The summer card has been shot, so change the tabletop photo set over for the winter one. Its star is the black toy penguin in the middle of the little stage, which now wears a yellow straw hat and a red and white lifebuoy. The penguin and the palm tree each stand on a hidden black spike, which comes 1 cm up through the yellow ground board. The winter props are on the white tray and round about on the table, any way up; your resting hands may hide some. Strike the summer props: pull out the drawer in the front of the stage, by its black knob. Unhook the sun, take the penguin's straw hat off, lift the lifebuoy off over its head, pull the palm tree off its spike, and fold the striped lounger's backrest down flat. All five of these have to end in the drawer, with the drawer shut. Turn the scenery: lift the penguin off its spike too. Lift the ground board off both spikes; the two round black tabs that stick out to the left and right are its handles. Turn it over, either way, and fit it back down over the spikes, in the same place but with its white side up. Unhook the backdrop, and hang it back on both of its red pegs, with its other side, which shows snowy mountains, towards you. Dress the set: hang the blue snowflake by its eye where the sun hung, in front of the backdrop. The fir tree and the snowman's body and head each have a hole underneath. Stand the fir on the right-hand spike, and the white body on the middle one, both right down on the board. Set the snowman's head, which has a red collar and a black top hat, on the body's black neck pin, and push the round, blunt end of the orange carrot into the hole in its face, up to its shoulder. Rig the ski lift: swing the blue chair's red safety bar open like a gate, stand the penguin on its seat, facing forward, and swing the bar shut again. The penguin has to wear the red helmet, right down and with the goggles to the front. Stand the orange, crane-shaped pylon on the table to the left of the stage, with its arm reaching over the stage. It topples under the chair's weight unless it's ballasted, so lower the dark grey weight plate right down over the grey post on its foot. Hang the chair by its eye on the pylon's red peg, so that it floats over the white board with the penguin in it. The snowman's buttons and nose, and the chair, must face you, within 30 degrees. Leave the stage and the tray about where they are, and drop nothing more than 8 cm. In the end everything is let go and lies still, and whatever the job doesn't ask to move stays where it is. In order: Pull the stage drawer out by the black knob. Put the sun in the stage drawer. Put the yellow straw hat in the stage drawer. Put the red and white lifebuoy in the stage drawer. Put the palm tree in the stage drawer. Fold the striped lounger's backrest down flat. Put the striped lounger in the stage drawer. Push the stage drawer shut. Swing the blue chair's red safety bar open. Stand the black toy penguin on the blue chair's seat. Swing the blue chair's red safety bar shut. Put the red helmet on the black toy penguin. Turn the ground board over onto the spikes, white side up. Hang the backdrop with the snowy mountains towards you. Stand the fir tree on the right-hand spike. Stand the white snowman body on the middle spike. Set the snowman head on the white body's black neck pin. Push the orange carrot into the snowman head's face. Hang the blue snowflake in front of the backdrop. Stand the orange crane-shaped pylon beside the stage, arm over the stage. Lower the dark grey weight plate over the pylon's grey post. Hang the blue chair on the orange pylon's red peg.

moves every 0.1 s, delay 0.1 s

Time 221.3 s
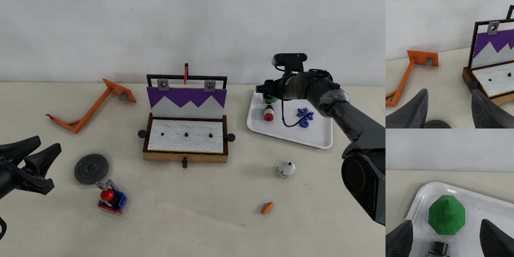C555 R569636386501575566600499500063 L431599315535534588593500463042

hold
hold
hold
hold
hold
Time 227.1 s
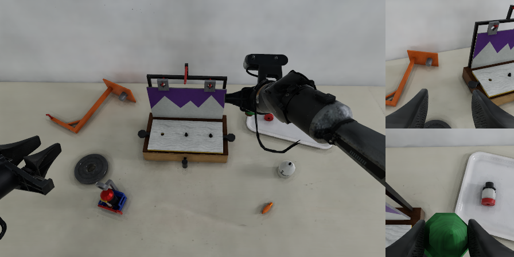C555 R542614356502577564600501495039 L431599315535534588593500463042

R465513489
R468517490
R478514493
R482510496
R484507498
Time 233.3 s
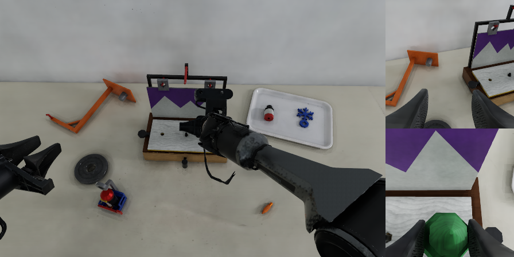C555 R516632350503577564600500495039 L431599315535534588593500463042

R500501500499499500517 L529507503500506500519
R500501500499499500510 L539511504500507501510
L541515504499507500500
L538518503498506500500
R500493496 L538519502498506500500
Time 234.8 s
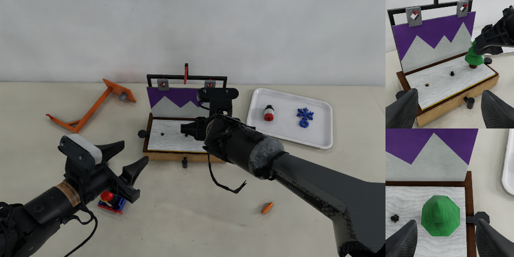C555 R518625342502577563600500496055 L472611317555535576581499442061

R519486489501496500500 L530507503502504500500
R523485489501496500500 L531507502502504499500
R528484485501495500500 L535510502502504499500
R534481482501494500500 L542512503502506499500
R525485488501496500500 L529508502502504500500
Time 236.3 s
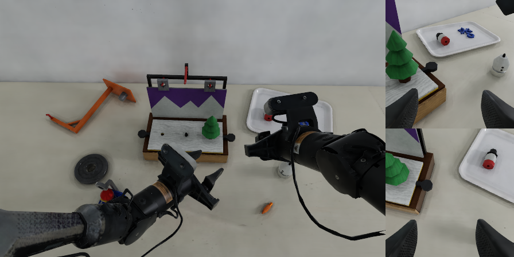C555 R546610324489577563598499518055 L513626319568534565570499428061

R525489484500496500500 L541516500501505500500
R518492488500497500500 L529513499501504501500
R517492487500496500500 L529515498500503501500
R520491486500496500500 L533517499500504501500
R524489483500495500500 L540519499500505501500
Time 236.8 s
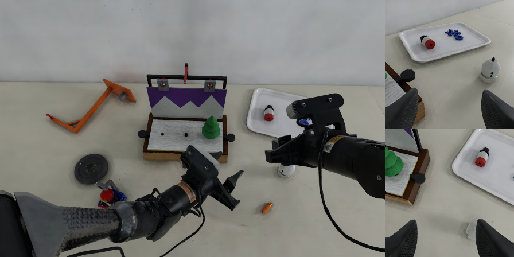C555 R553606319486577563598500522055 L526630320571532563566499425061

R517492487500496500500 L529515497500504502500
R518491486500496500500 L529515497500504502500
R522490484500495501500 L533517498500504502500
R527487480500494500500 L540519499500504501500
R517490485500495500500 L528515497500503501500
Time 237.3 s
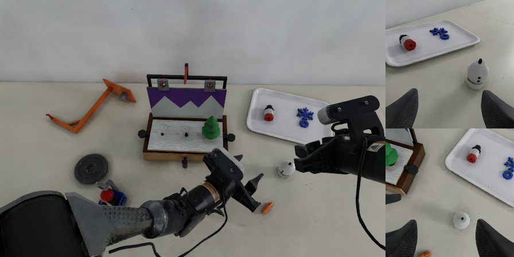C555 R561602315483576562596500527055 L538635320574532559563499422061

R506495491500497500500 L527515497500503501500
R501498495 L527514498500503501500
R500498497 L528514498500504501500
R500498497 L525513496500504502500
R500498497 L520511498500503502500
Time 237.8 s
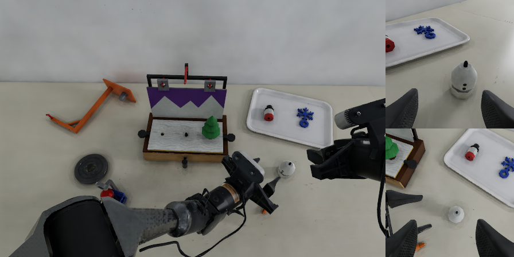C555 R565600312481576562595499531055 L550641321576532557560499420061

R500499498 L517510499
L514508499
L512507498
L511507498
L511507498
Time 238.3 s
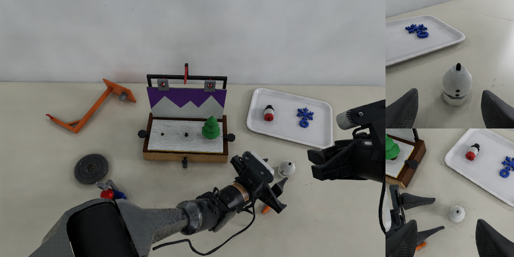C555 R565600311480576562595500531055 L557644322577533555559499419061

L510507499
L509506498
L507505497
L505504496
L503503495
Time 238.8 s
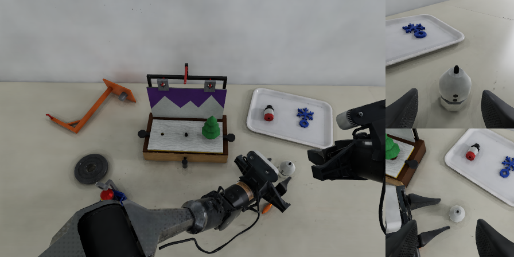C555 R565600311480576562595500531055 L559645323577533555559499419061

L503503496
L503503495
L502502496
L501502497
L500501499
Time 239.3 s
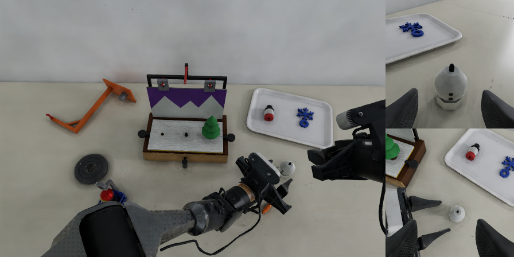C555 R565600311480576562595500531055 L560646322577533555558500418061

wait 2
L505503504
L510505508
L513506510
L512505510
L509503509
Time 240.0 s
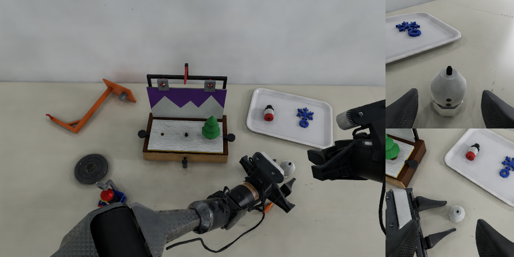C555 R565600311480576562595500531055 L563647323577533554558500418061

L507502508
L506502508
L506501508
L504501507
L503500507
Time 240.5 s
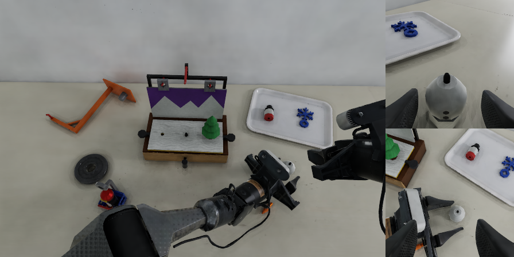C555 R565600311480576562595500531055 L567649325577534554557500418061

L502500507
L502500507
L501500506
L500499506
L499498505
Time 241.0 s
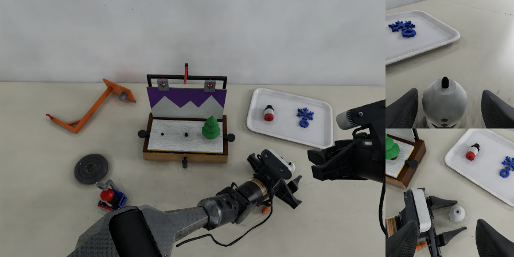C555 R565600311480576562595500531055 L569650326577534554557500418061

L498498505
L498498505
L498498505501499499494
L498498505501499499494
L498498503501499500489
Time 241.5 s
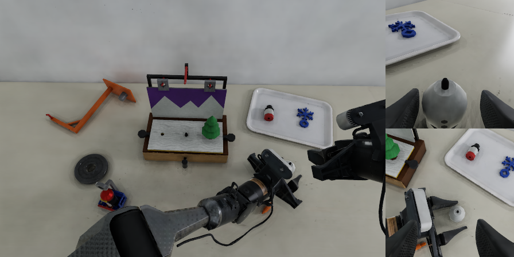C555 R565600311480576562595500531055 L569650326577534554557500418058

L499498502501499500489
L499498502501499499489
L500498501500500499489
L500498501500500499489
L500498500500500499489
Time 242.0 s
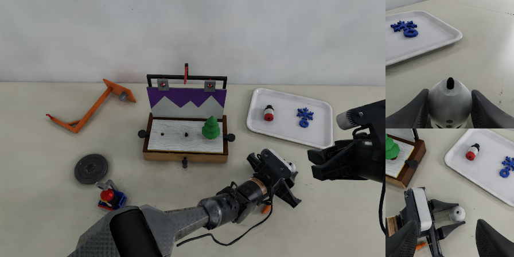C555 R565600311480576562595500531055 L568650327577534555558500419039

L501498500500500500489
L501498500500500500494
L500499500500500500494
L500499500501500500494
L500499500501500500505
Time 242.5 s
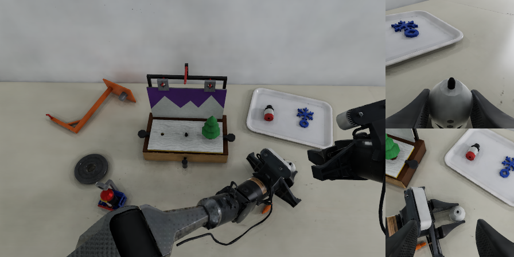C555 R565600311480576562595500531055 L568650327577534555558500419038

hold
hold
L500490500
L499480500
L490474497500499500500
L482471495499498500500
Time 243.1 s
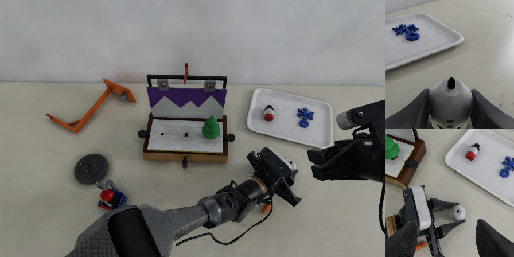C555 R565600311480576562595500531055 L568647327577533555558501419038

L471476492499496500500
L464480491499494499500
L463483492500494499500
L461483494500493499500
L459482496500492499500
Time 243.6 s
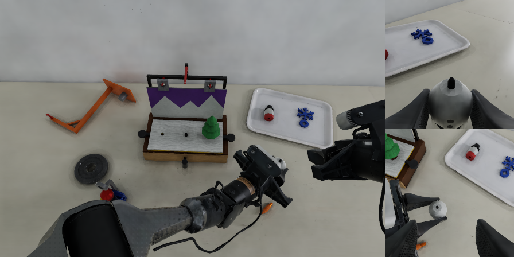C555 R565600311480576562595500531055 L556639323573534559562501422038

L457482498500490499500
L471487500500493499500
L470489502501492499500
L465489504500490500500
L458488505500488500500
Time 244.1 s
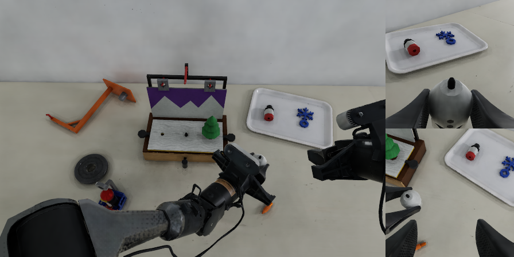C555 R565600311480576562595500531055 L544634323568534565569500428038

L469491505500491500500
L468491507500490499500
L465491508500488500500
L458490510500485500500
L469493508500489500500
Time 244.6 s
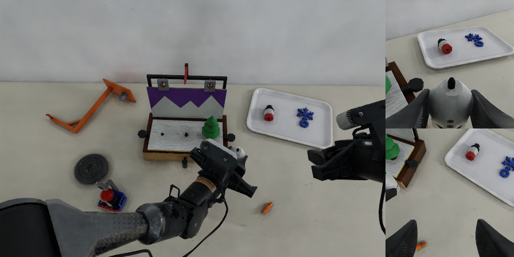C555 R565600311480576562595500531055 L528629327556534576580500441038

L468494509500489500500
L464493510500488500500
L458492511500485501500
L454491513500483500500
L453492514500483500500
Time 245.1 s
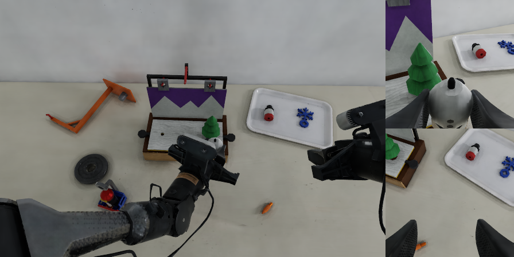C555 R565600311480576562595500531055 L514626332541533585590499456038

L455493513500484501500
L460496518500483501500
L465498521499483501500
L472499520499485500500
L486503520500488500500
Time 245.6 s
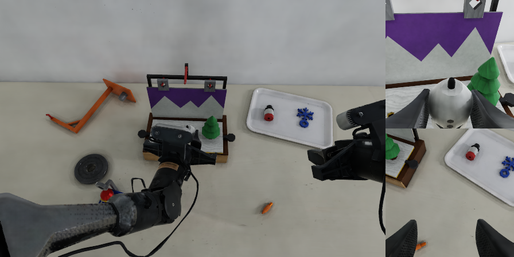C555 R565600311480576562595500531055 L498623340520533592598499479038

L496507519500492501500
L502509517500494501500
L503508513499495501500
L503506511499496500500
L502505509500497500500
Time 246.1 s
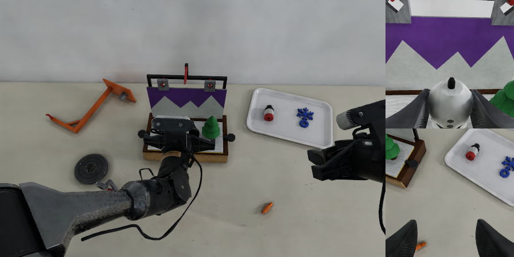C555 R565600311480576562595500531055 L496624347510533594599500490038

L502505509500497501500
L502505509
L502505509499497501500
L501504506
L501503503
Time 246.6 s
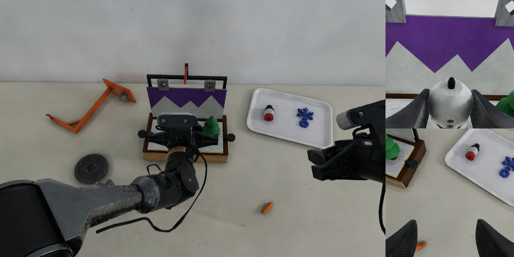C555 R565600311480576562595500531055 L497626350506533594600500494038

L500503501
L500502501
L500502501
L501502501
hold
hold
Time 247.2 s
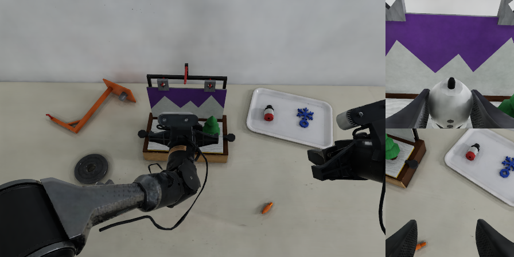C555 R565600311480576562595500531055 L497626351504534594600500495038

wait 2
L499504500
L499507500500499500500
L499510500
L500511500
L500509500
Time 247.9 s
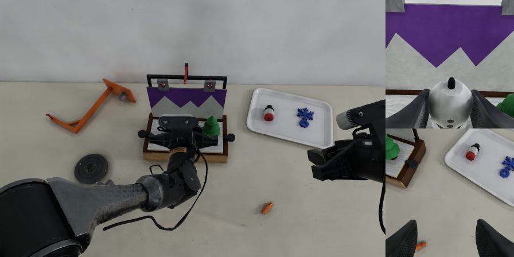C555 R565600311480576562595500531055 L496629351503534594600501496038

L501507501
L501506501
L501507500
L501505500
L501502500
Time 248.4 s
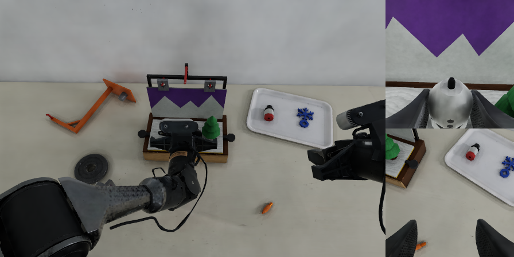C555 R565600311480576562595500531055 L496633351503535594600501497038

hold
hold
hold
hold
hold
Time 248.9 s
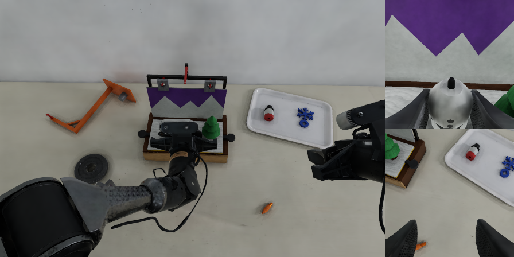C555 R565600311480576562595500531055 L497633351503534594600501496038

hold
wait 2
L499502499
L499503498
L499504497
L499506498
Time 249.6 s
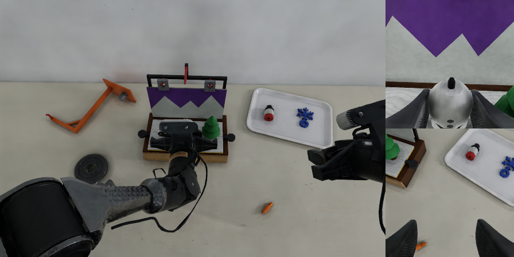C555 R565600311480576562595500531055 L496633351503533594600500496038

L499506499
L499506499
L499507499
L499507499
L499508499
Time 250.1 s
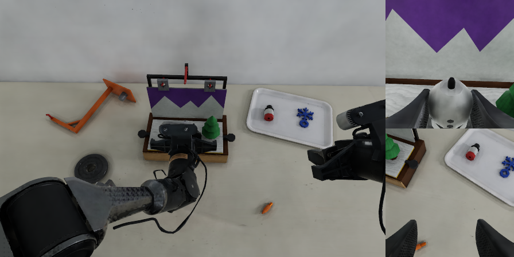C555 R565600311480576562595500531055 L496635351503533594600500496038

L499509500
L499508500
L499506499
L499503500
L499503500
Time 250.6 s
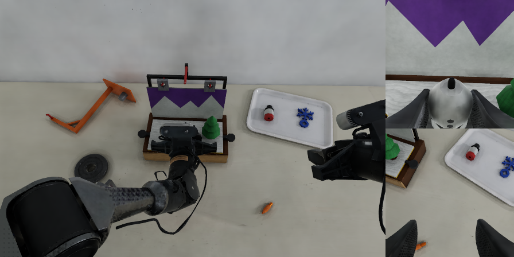C555 R565600311480576562595500531055 L497637351504533594600500496038

L498503500
L499502500
L499502500
L499502500
L499502500
L499502500
L499502499
L500502499
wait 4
R499507511499503500500 L500501500500500500516
R499514522498505501500 L500501500500500500516
R499520533497508500500 L500500500500500500509
R498521539498509500500 L501496501
R498518537499509499500 L501495501
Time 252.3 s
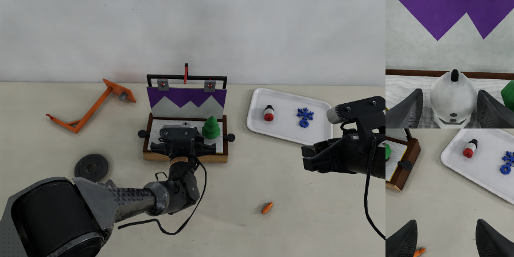C555 R565605317483578560597502525055 L496638351503534594600501497053

R498518538499509499500 L501493493
R498519540499509499500 L502491486
R498519541499509499500 L501490482
R497519541500509499500 L500489478
R496520541500509499500 L498489477
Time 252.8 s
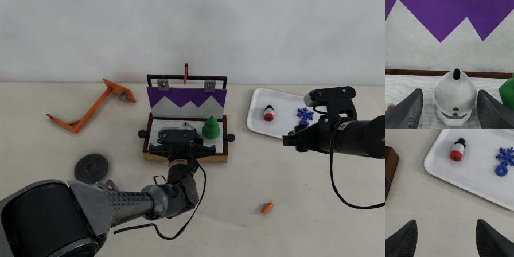C555 R566614329491581558599502513055 L495637348502534594600501497053

R496519540499509499500 L496489478
R496520541499509500500 L488487480
R496520541499509500500 L479484481
R495520540499509500500 L475483483
R495521539499509499500 L471480484
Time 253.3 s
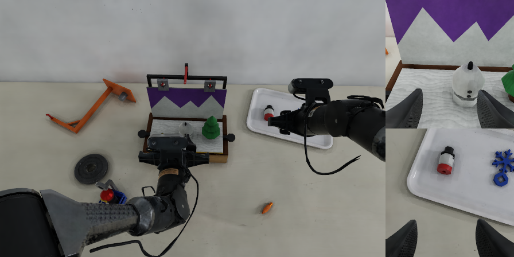C555 R566625346500583555600502498055 L490631340502534594600501497053

R495521538498509499500 L468479484
R495522537498508499500 L464479484
R496515524498505499500 L476486490
R496514522498505499500 L477486489
R496516525498505499500 L473484487
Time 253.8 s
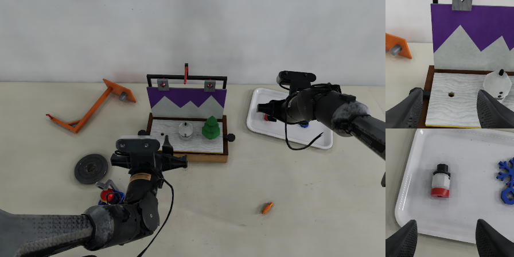C555 R566633359506585553599502486055 L478624334502534594600501497053

R496518530498507499500 L467482484
R496514521498505499500 L477488489
R497514516499503499500 L478489488
R497514516499502499500 L475488486
R498516519 L469485483
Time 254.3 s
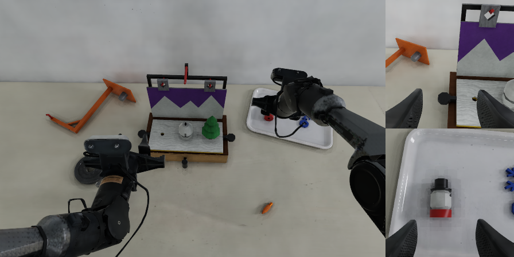C555 R566640368510586550598501478055 L466617331501532595600501499053

R498512513 L478491488
R498507507 L478491487
R497502503 L474489485498502502500
R497499502 L470486482498502502500
R497499502 L479492487498502502500
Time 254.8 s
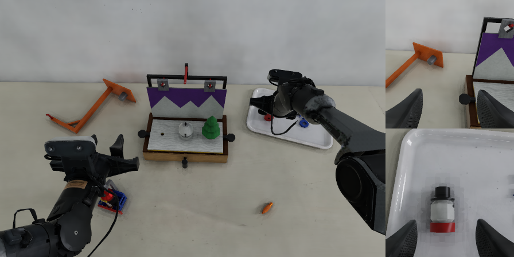C555 R566644372511587549597501477055 L455610326502532595600499499053

R497499502 L479492487498502501500
R498499502 L475490486498503501500
L472488484498503501500
L480493487498503502500
L484495488498503502500
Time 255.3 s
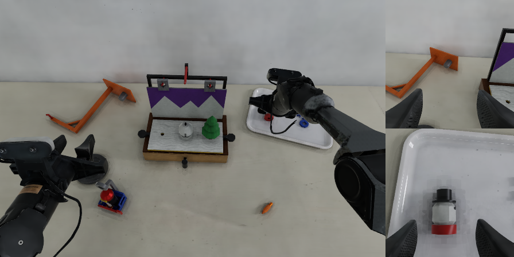C555 R565644373511586549597500478055 L441603320501532595600499500053

L486496489498502502500
L487496490498503501500
L489498491498503501500
L492499492498503501500
L495500493498502501500
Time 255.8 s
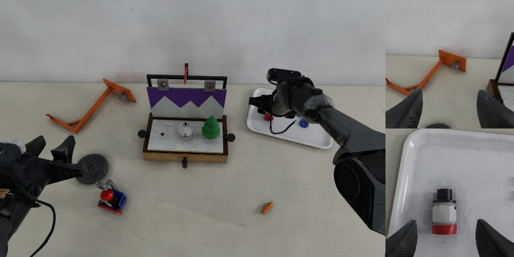C555 R565644373511586549597500478055 L434599317501532595600499499053

L496501494498502501500
L496501495498502501500
L495502494498502500500
L496501494498502501500
L499503495498502501500
